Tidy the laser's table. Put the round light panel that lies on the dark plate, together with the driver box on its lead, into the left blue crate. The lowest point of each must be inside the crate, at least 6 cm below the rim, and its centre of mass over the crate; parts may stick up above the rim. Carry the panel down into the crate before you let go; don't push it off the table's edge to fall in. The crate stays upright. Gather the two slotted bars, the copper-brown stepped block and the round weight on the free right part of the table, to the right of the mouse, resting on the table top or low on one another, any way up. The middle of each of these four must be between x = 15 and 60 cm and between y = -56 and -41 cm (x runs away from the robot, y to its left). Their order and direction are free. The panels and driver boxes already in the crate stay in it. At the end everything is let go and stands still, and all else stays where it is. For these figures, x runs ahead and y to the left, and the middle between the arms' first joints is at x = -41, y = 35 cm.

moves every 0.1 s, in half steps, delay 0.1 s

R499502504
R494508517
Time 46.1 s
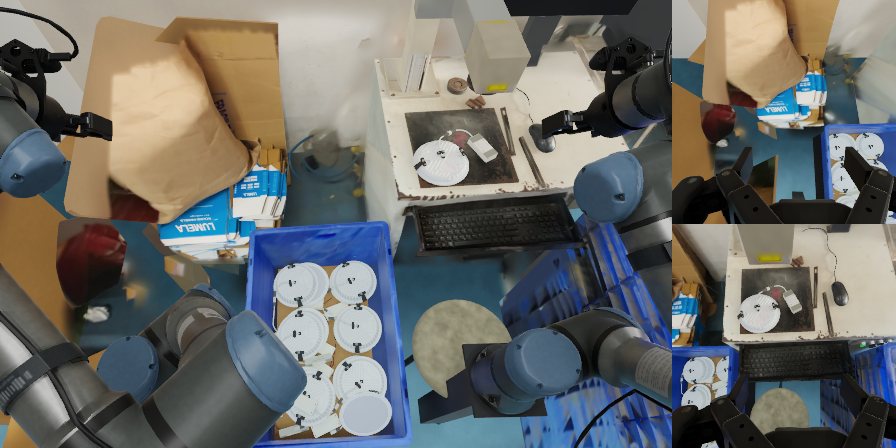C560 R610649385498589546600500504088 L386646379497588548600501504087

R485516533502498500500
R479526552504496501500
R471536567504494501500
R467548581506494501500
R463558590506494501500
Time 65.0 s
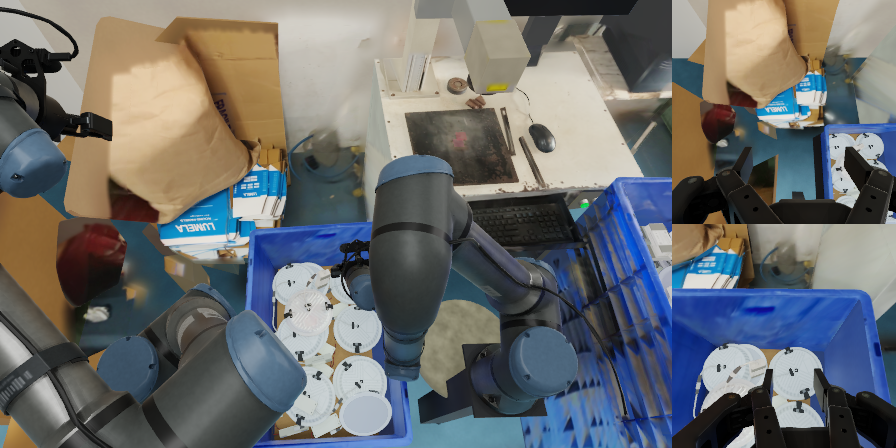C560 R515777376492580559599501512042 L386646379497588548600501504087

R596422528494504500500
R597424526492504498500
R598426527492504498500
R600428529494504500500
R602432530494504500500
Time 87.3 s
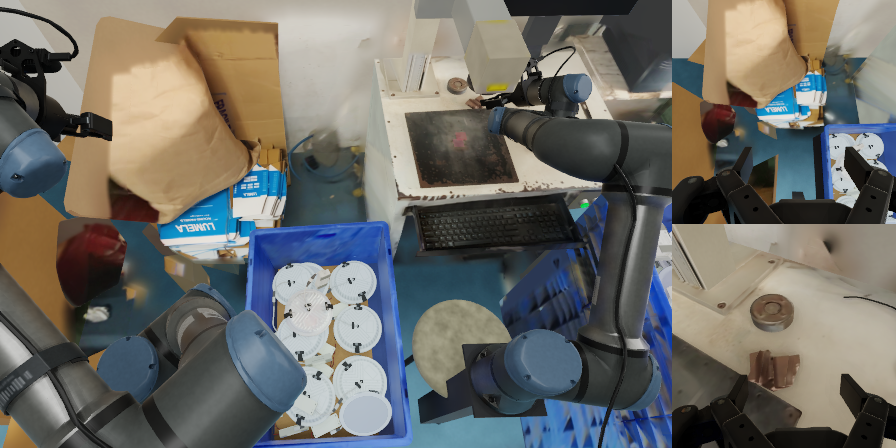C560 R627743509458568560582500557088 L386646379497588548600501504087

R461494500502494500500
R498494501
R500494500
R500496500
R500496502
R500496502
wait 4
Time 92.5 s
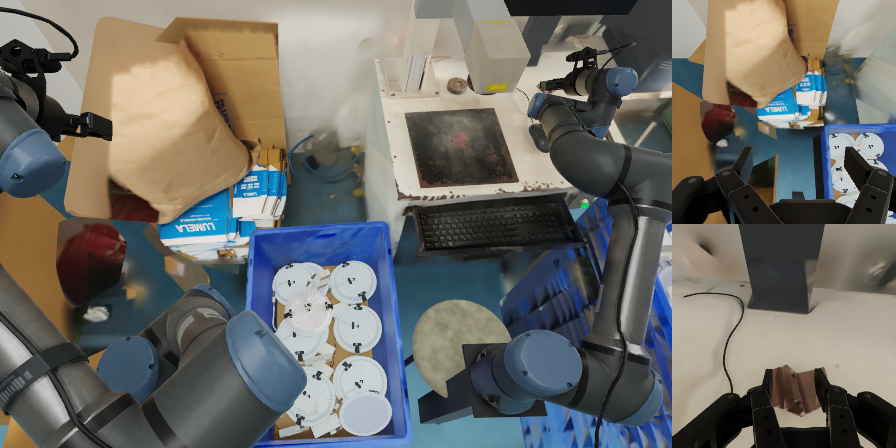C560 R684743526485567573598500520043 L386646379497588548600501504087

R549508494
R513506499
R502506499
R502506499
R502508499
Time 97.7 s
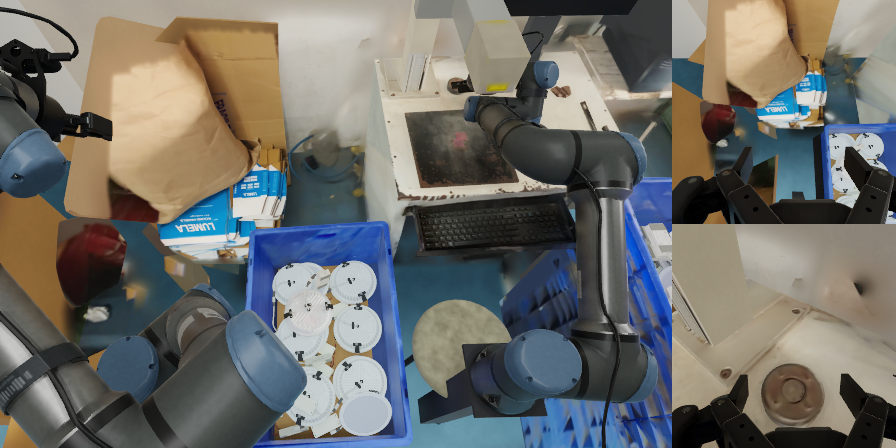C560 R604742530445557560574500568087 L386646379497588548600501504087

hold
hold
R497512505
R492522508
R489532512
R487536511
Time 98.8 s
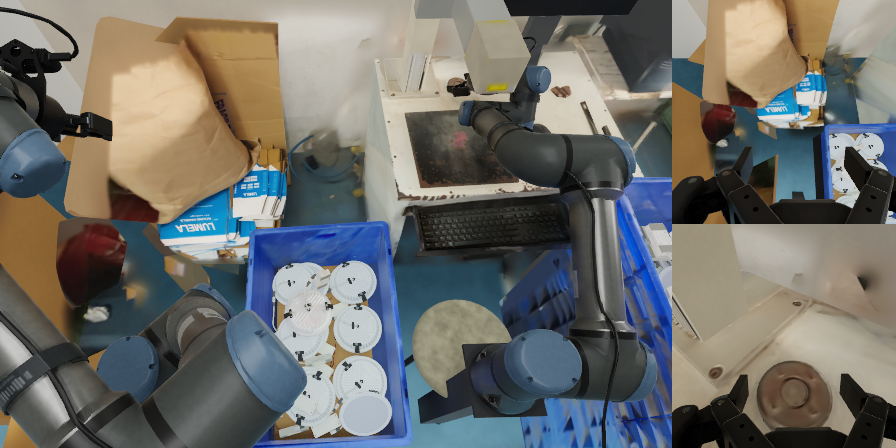C560 R602749532445557560574500567087 L386646379497588548600501504087

R500506500500500500460
R500506500500500500460
R500506500500500500460
R500504500500500500460
R498504500500500500460
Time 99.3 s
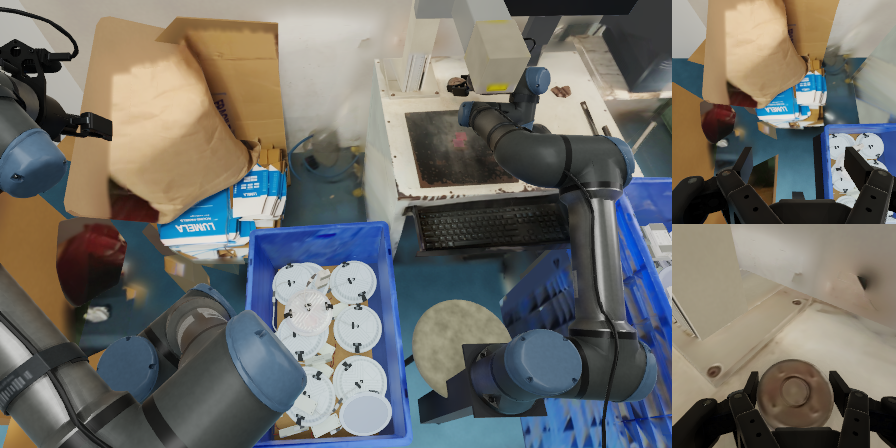C560 R602749532445557561574500567070 L386646379497588548600501504087

R498504500500500500460
R499504498498500500460
R499504498
R500504498
hold
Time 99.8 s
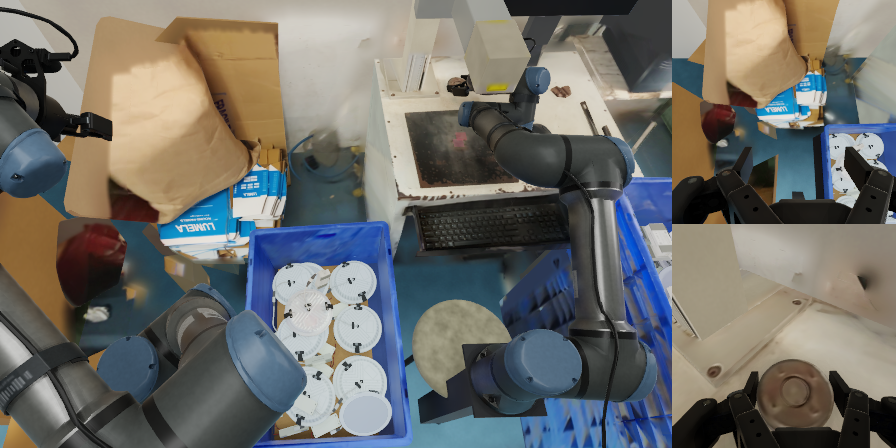C560 R602749532445557561574500567070 L386646379497588548600501504087

hold
R500492500
R500480500
R530460489
R558442482
R582430475
R582430477
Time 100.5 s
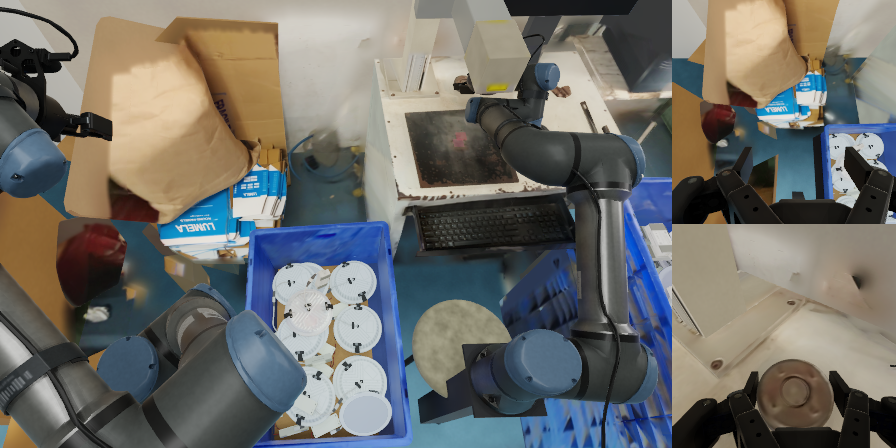C560 R607745530445558560574501567070 L386646379497588548600501504087

R581430475
R581430475
R551452484
R522472495
R500488502
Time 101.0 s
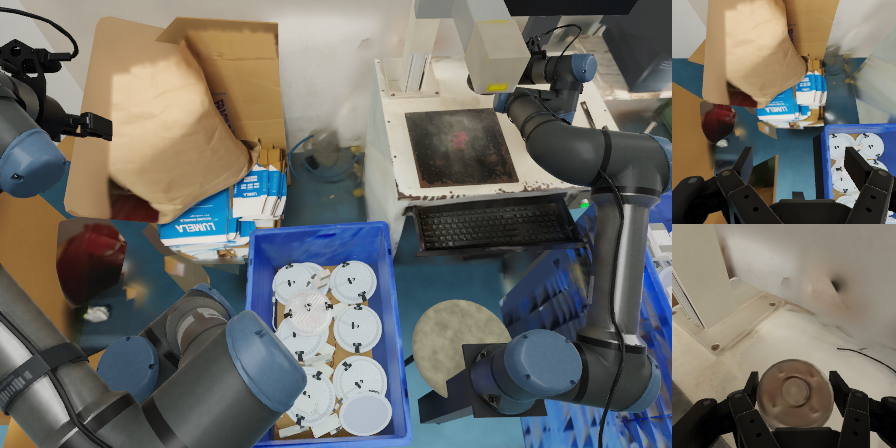C560 R624733525445558560574501567070 L386646379497588548600501504087

R500488502
R500490502
R500490502
R500490502
R500492500
R500494500
hold
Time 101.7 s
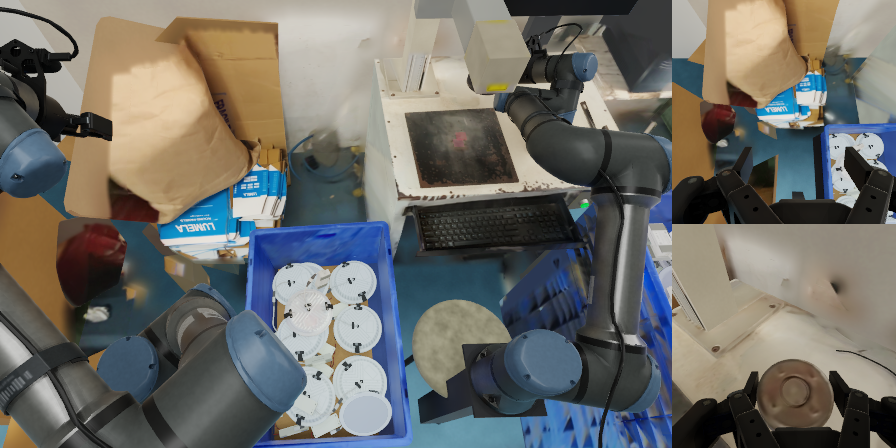C560 R624732525445558560574500567070 L386646379497588548600501504087

hold
hold
R588520487496520499490
R781556440491566494490
R762552442491560494490
R834560392489580495490
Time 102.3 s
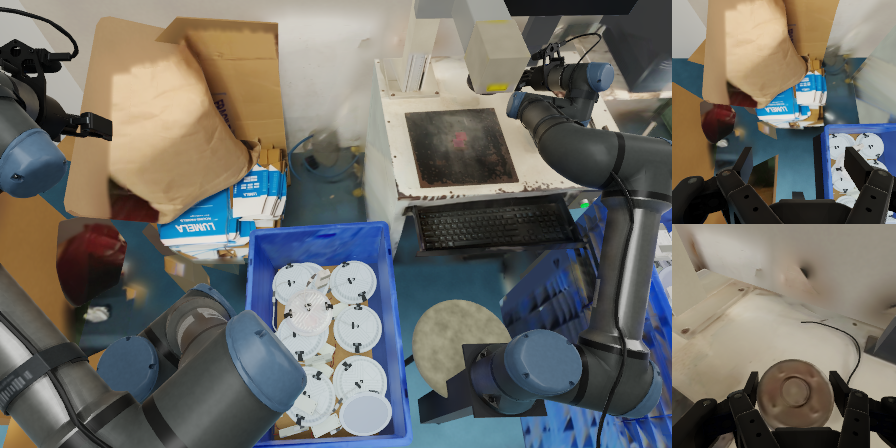C560 R651737520460561569586500550070 L386646379497588548600501504087

R762542392492566498490
R728538405494558499490
R561506472500514498490
hold
hold
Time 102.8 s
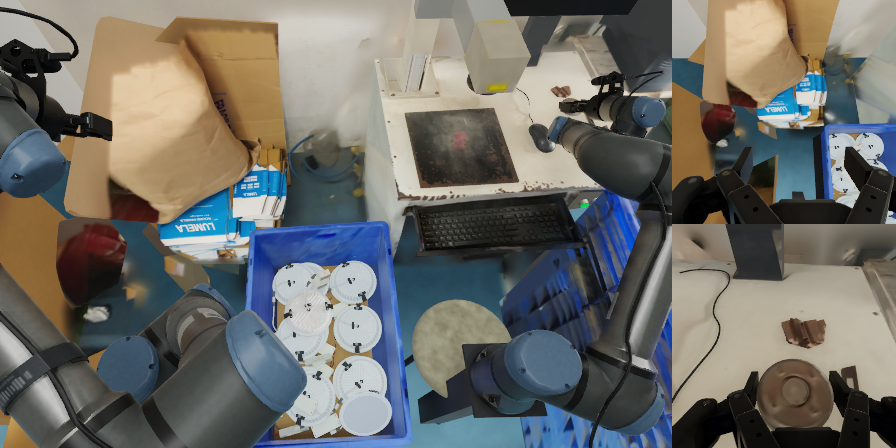C560 R693744504487564576599500517070 L386646379497588548600501504087

hold
R500514500
R500526500
R500530500
R500522500
R500516500
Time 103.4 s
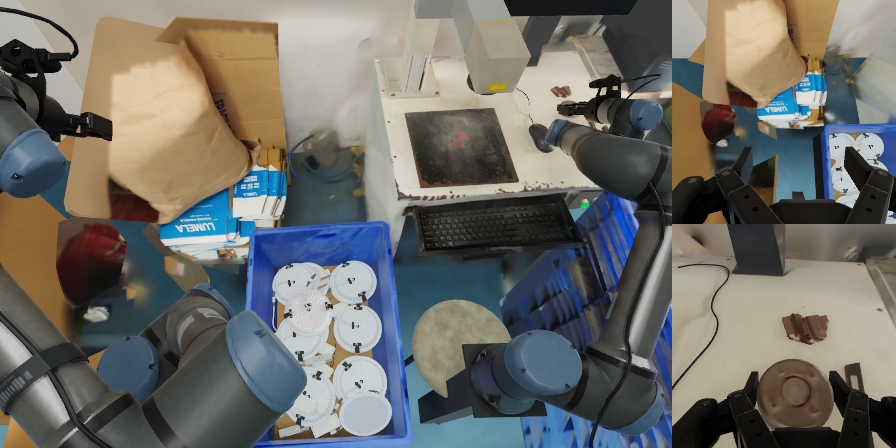C560 R693747504487564576599500517070 L386646379497588548600501504087

R500510500498502500514
R500508500498502500514
R500504500500500500514
R500500500500500500510
hold
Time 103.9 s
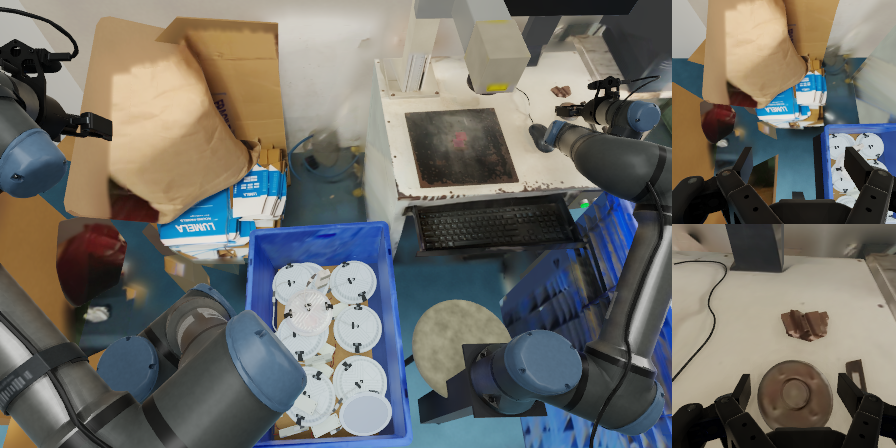C560 R693748504488564576599500516084 L386646379497588548600501504087

R500506498
hold
hold
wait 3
R501460480494502500500
R502420459486504499500
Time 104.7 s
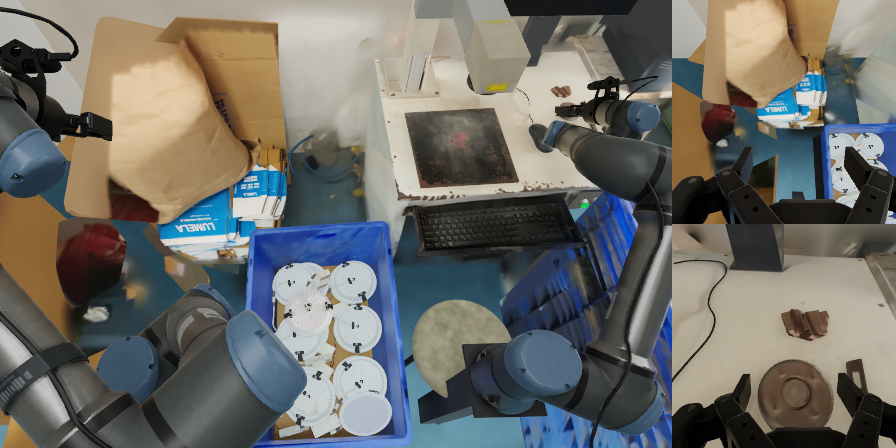C560 R693748503488565575599500516083 L386646379497588548600501504087

R503394431480504497500
R506402419480504497500
R505412406480506497500
R508414403482506498500
R506414401482506498500
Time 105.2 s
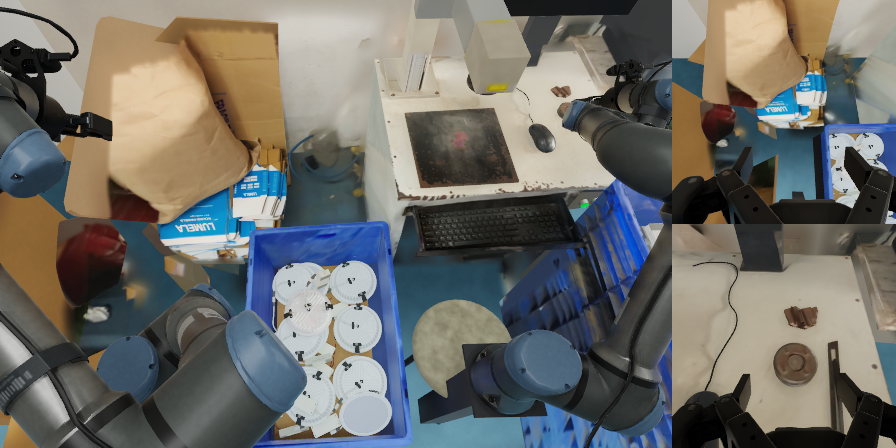C560 R693728487491575565599501512083 L386646379497588548600501504087

R509416399482506498500
R507416399480506497500
R507418399480506497500
R505446437488504499500
R505478472
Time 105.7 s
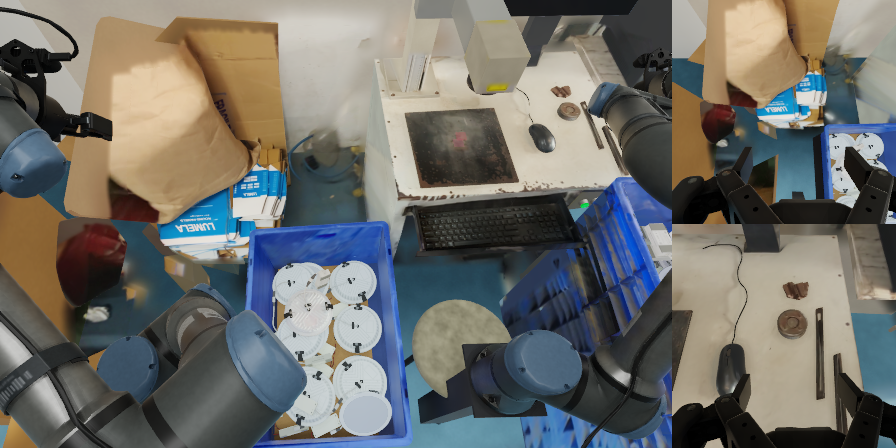C560 R694710465495584554600500508083 L386646379497588548600501504087

hold
hold
hold
hold
hold
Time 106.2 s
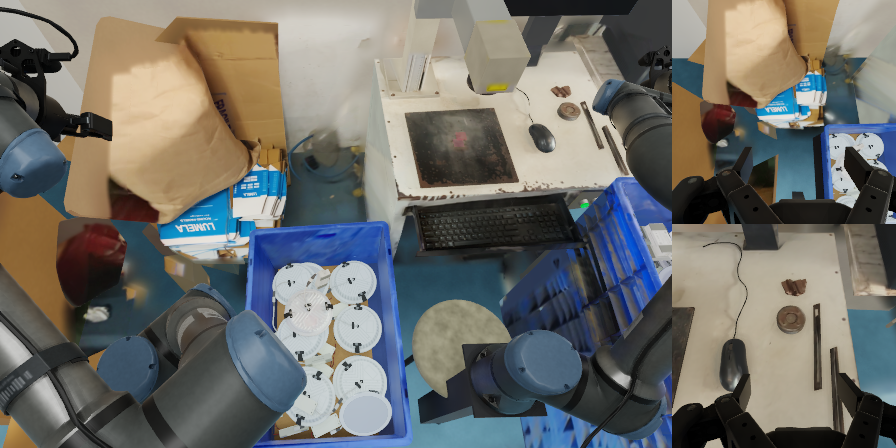C560 R694708463496585553600500508083 L386646379497588548600501504087

hold
hold
hold
hold
hold
